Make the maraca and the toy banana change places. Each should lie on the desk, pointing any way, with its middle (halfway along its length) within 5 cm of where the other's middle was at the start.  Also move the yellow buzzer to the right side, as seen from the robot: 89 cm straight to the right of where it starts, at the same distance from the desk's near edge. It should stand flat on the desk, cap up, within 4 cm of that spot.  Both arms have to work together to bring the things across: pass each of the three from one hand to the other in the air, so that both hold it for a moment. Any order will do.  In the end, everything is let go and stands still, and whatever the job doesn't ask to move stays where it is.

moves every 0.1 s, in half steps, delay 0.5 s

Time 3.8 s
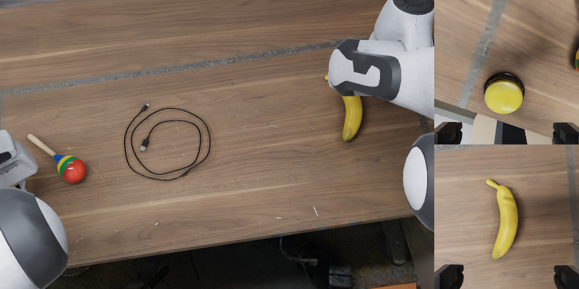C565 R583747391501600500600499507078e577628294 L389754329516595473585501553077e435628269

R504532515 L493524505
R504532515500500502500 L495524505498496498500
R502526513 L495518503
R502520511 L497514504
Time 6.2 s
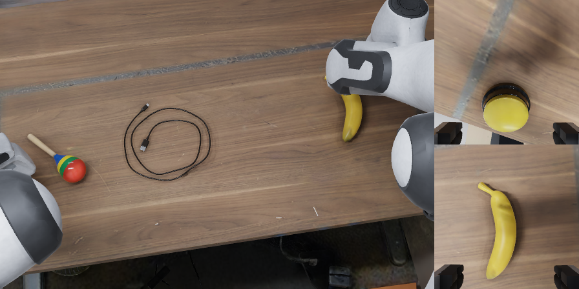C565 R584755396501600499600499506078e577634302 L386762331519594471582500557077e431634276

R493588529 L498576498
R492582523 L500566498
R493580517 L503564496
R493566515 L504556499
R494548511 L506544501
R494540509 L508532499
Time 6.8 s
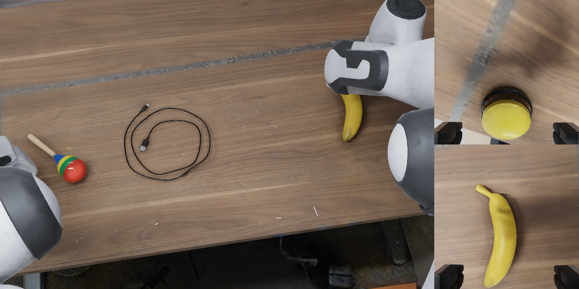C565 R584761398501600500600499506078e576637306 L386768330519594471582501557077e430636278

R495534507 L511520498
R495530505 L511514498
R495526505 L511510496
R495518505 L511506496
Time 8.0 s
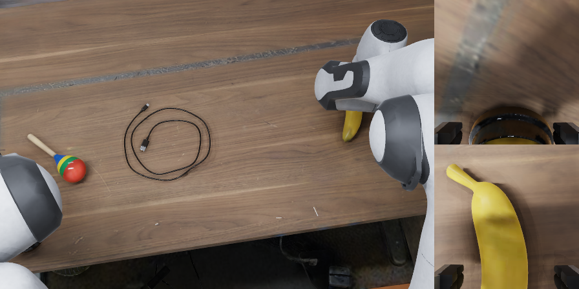C565 R583780400501600499600499506078e576649316 L387780327519594470582502557077e428642284

R495498503 L513494496
R495498503 L513494496
R496498501 L511494496
R496500501502500502495 L509492495
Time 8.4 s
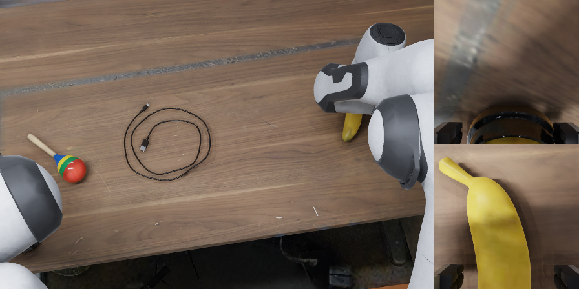C565 R583782400501600499600499506078e576650317 L387781326519593470582502557077e428642284

R496500501502500502495 L505492497
R496500499502500502490 L500492498
R496500499500500502490 L500494500
R496500499500500502490 L500496500
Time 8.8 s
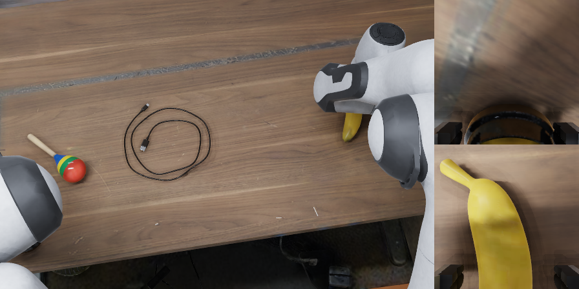C565 R583782400501600499600499506078e576650317 L388781326519594471583501556077e428642284

R496500497500500502490
R496500497500500500490
R498500498500500500490
R496500497500500500495
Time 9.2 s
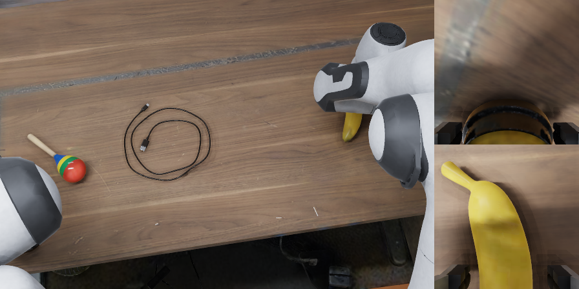C565 R583782401500600500600500506053e576650317 L389780326519594471583501556077e428641283

R496500497500500500490
R496500497500500500490
R496500497500500500495
R496500497500500500490
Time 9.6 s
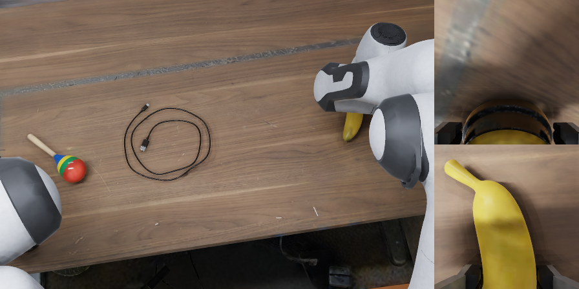C565 R583782401500600500600500506040e577650317 L389780326519594471583500556077e428641283

R498500498500500500495
R498500498500500500495
R498500498500500500495
R498500498500500500505
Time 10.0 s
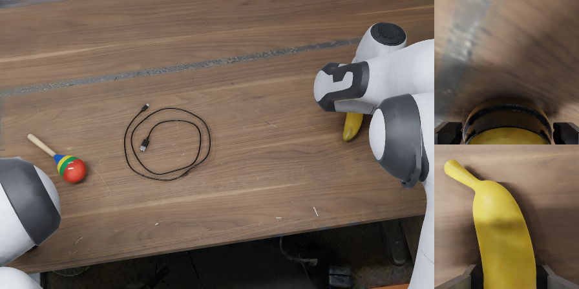C565 R583782401500600500600500506036e577650317 L389780326519594472583500556077e428640282

hold
hold
L500500500500500500495
L500500500500500500495
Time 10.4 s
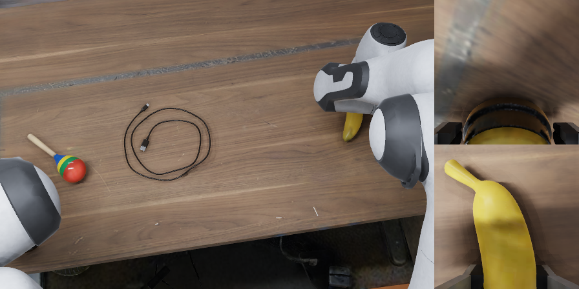C565 R583782401500600500600500506036e577650317 L389780326519594472583500556077e428640282

L500500500500500500495
L500500500500500500490
L500500500500500500495
L500500500500500500495
L500500500500500500495
L500500500500500500505
hold
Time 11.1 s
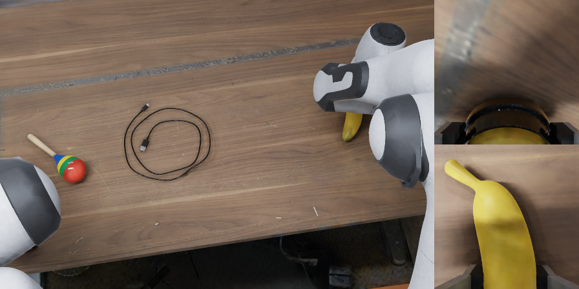C565 R583782401500600500600500506036e577650317 L389780326519594472583500556071e428640282

hold
R497480495 L502486500
R491462490500498500500 L506472503
R486452485500482500500 L523450510500492500500
R481444482500468500500 L540428517498484500500
R487452483498470500500 L540436513496484499500
R487458480498466500500 L556436518496478497500
R488462478498462500500 L567440522496474497500
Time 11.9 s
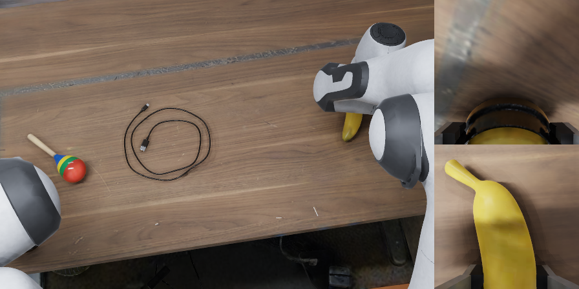C565 R583781401500600500600500506036e577649317 L389780326519594472583500556071e428639282

R490466478496462499500 L570448520494472497500
R486468475496460499500 L577448523494470499500
R484468475496458499500 L583450526494468499500
R486470475496460499500 L577454523494470499500
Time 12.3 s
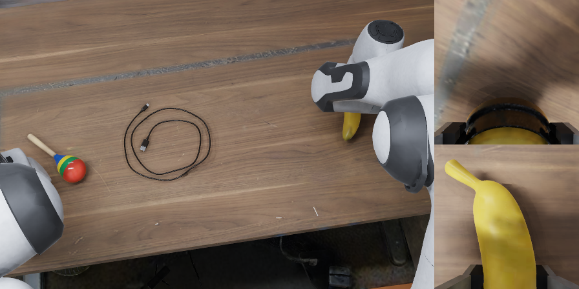C565 R579776399500600501598500519036e577646314 L393772329520595475580499561071e431636278

R484470473498458498500 L583456524494468499500
R484470473498458498500 L585456527492466499500
R486472475498460498500 L579460524492468497500
R484474475498460498500 L583460526494468497500
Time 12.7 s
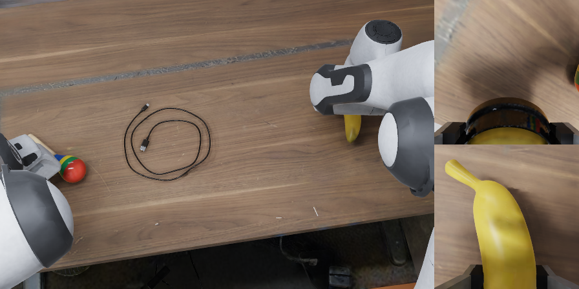C565 R577774397499600501593500537036e577643312 L402766334524595478571498570071e435632275

R484476475498458498500 L584462529494468497500
R486478477498460500500 L579466526494470499500
R484480475500458500500 L582466528494470499500
R484482475500458498500 L586468529494468499500
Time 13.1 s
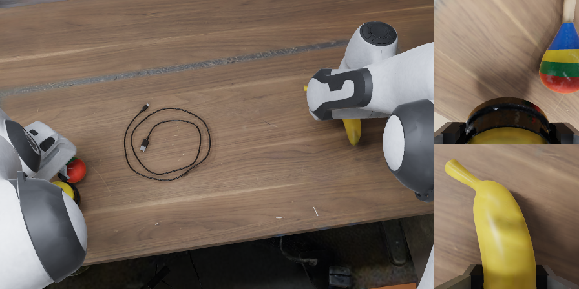C565 R573772394499600500584500554036e578641310 L414761338527595482560498580071e439629272

R486482477500460498500 L578470528494470499500
R484484477500460498500 L580472530496468499500
R484484477500458498500 L584472533496466499500
R487486480500460498500 L576476529498468502500
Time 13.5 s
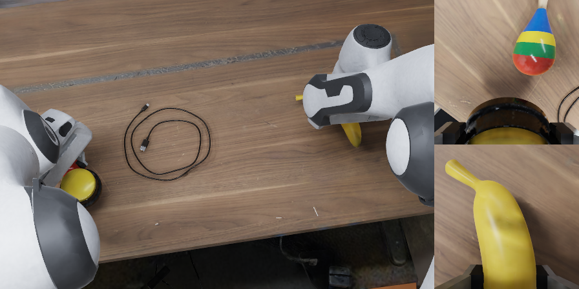C565 R570771391499600500572501569036e578639308 L425757343530594485549498587071e443627270

R486486477502460498500 L582476532498468502500
R486488477502458498500 L586476533498466502500
R488488478502460498500 L578478532498470502500
R486490477500460498500 L582478532498468502500
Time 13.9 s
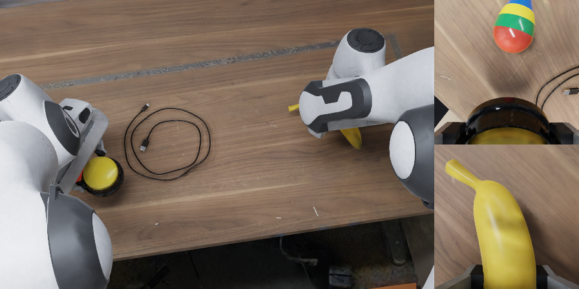C565 R566771388499600499557501582036e578638307 L437753348533594488537499593071e446626269

R486492477500458498500 L583478535498466502500
R487492482500460498500 L577480534498468500500
R487496482500460498500 L583480535498468500500
R487498482500458498500 L587480539498468500500
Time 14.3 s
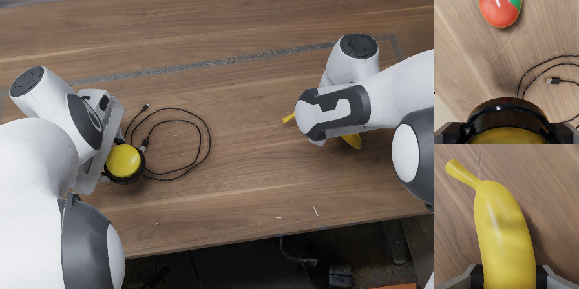C565 R563771385499600500540501592036e578637306 L448750353534594493523499597071e450625268

R491498482502462498500 L579482538498470500500
R489502482502460498500 L584482541498468500500
R489504482502456498500 L588482542498466500500
R494504487500464498500 L573486537498472500500
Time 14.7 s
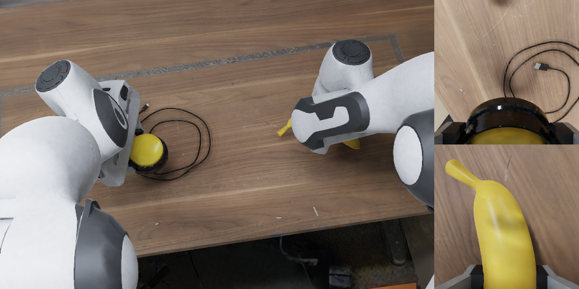C565 R559772382499600499522501598036e578637305 L460748357534594497510499600071e453625268

R494508489500466498500 L573488537498478500500
R495512491500468498500 L573490537498480500500
R495526493500476500500 L571494537498484498500
R497540495500484500500 L569498536498490498500
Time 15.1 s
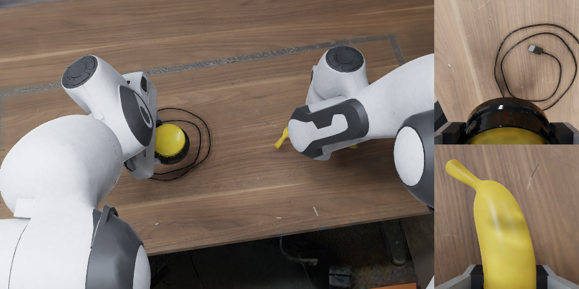C565 R556773379499600500503500600036e578637305 L471746361534594502495499600071e456625267

R500548500500492500500 L560502531498492500500
R504550503 L550504529496494499500
R507536507 L534506524496494499500
R508522512 L521508522
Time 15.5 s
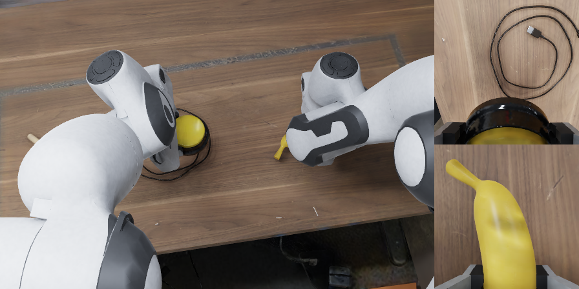C565 R554774377500600500488500599036e578637306 L481743364534594506487499599071e458625268

R507510515 L513508518
R505504517 L511506516
R505502517501498496540 L509506516
R504502515501498496540 L509504516
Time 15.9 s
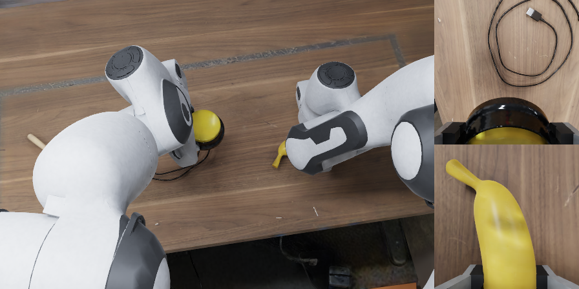C565 R553780375498600500485500599036e578639308 L488742366534594506486499599071e460626268

R504504511501498496532 L509506516
R505504509499498496511 L509506516
R505506509 L509506516
R503504509 L509506516
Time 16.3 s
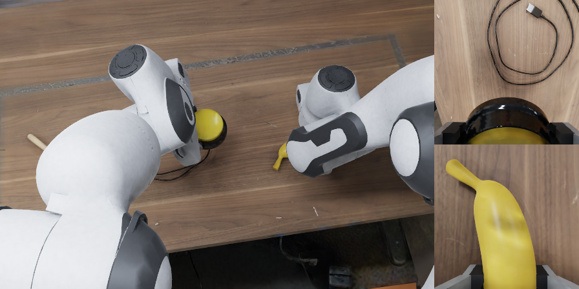C565 R553781375498600500485500599046e578640309 L488743366534594506485499599071e460626269

R503504509 L509504516
R503488509 L510504514
R503470509 L509504510
R497442508498500500500 L507504505
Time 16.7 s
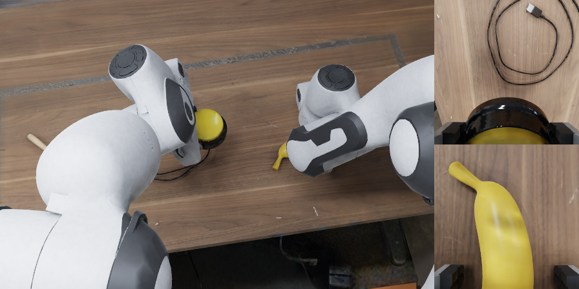C565 R553781375498600500484500599078e578640309 L488743366534594506485499599071e460626269

R489414504 L506502503
R488408500498500502500 L504500503
R483400495494498509500
R478398486493498515500
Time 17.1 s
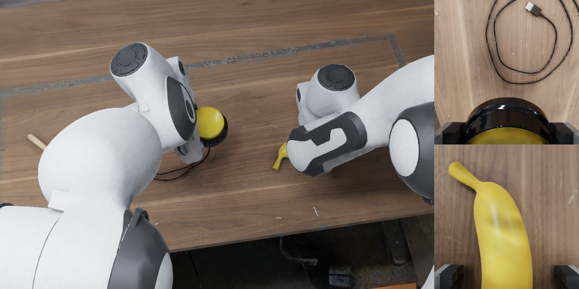C565 R553781376498600501484499599078e578640308 L489743368535594506484500599071e461627270

R475400479492498521500
R467402478492498521500
R462406475492498523500
R455410476492498523500
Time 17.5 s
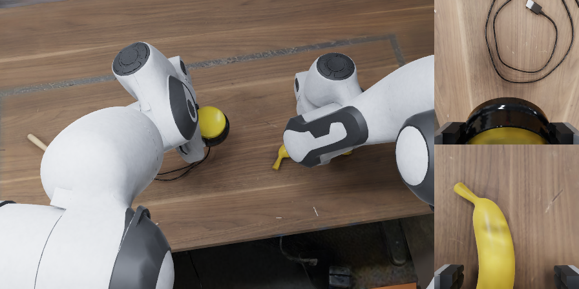C565 R550770378497600502484498599078e579635304 L489743368535594506483500599071e461627271

R448414475492496523500
R444418474492496523500
R439422475492496523500
R433426478492496525500
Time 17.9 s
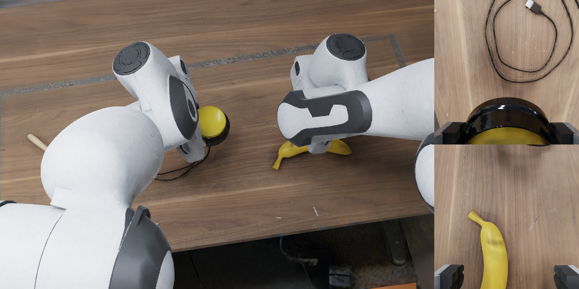C565 R544757378485599500485498599078e580630296 L490743368535594506483500599071e461627271

R428428482492496525500
R428434484492496525500
R427442485492496523500
R431450486492496523500
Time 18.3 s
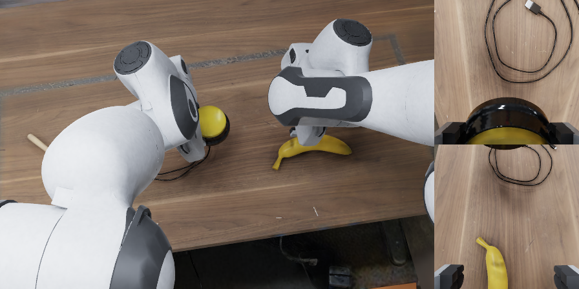C565 R535745376473596498485498599078e579626289 L489743368534594506483500599071e461627271

R439458488494496521500
R459468491495498515500
R465474490496498513500
R469478491494496511500
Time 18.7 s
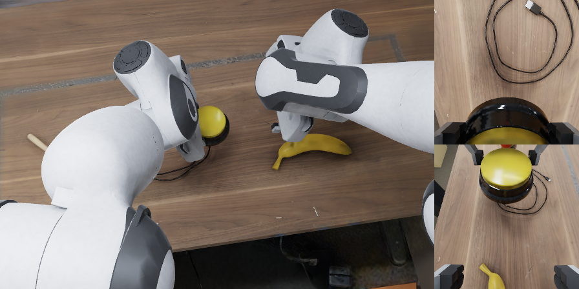C565 R524737374462592495485499599078e577624285 L489743368534594505484500599071e461627271

R467478490494496511500
R469480491496496511500
R471482493496496511500
R473484493496496511500
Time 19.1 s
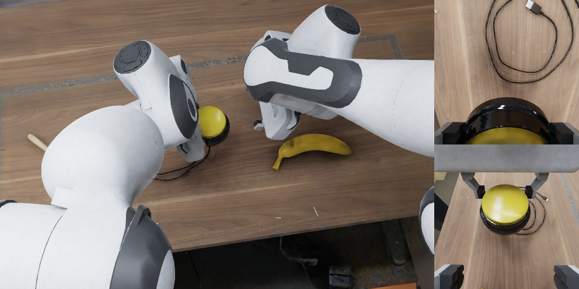C565 R516733373455589495486499599078e576623284 L489743368534594505484501599071e461627271

R475486494496496511500
R473486493496496511500
R475488494496496510500
R480490497497496508500
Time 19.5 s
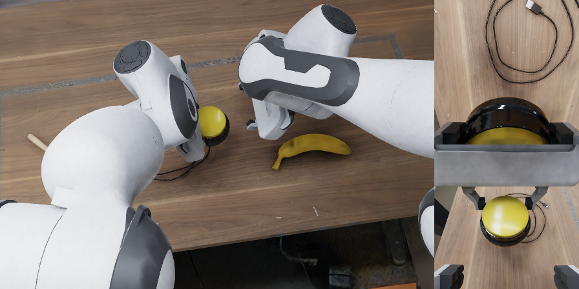C565 R512731372452588494485499599078e576623284 L489743368534594505484501599071e461627271

R484490497497496508500
R488492498497496508500
R488492498497496508500
R488492498495496507500
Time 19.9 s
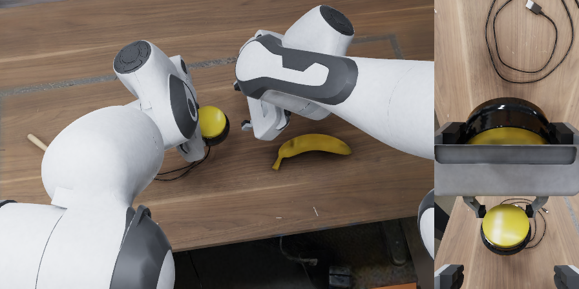C565 R510731372450586494485499599078e575623284 L489743368534594505484501599071e461627271

R488492498495496505500
R488492498495496505500
R488494498495498505500
R488494498495498505500
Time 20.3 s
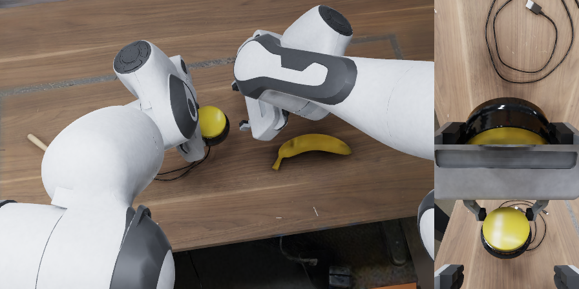C565 R510730372450586494485499599078e575623284 L489743368534594505484501599071e461627271

R490494498495498505500
R488494498495498505500
R488494498495498505500
R488494498495498505500
R488494498495498505500
R490494498495498505500
R490494498497498506500
R492496499
R494498499
R494498499
R494498499
R494498499
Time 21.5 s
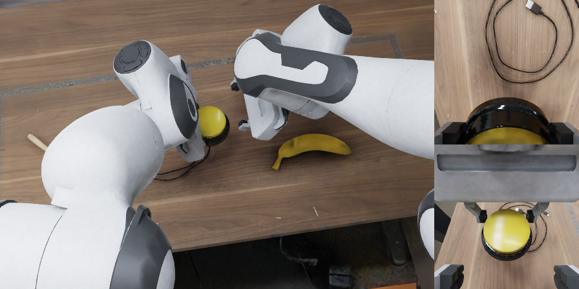C565 R509730372449586492485500599078e575623284 L489743368534594505484501599071e461627271

R494498499
R496498499
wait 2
R492522497
R487546496
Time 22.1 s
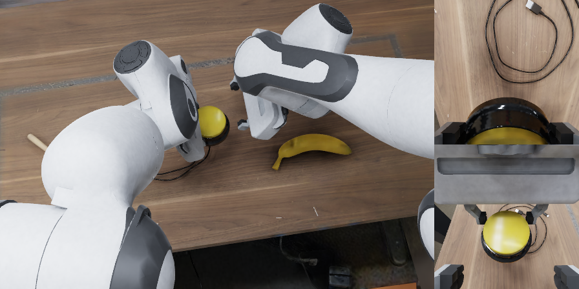C565 R508729372448585492485500599078e575623284 L489743368534594505484501599071e461627271

R479560494
R474566496
R478564496
R486550498
